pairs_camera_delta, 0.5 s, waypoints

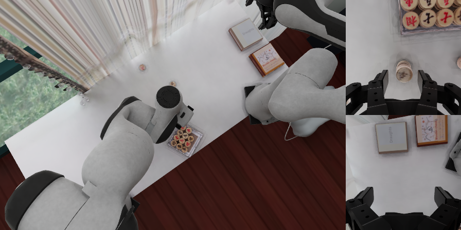R 273 -332 801, -1 13 99, 43 90 -12, 85. L -15 -8 1009, -1 13 99, -58 81 -11, 43. Camera 1061, 1 -13 -99

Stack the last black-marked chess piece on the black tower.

R: position x=+0 y=+0 z=+0 | L: position x=+11 y=-108 z=+24 rotation rx=+0.0 ry=+0.0 rz=+0.1 grip=-1
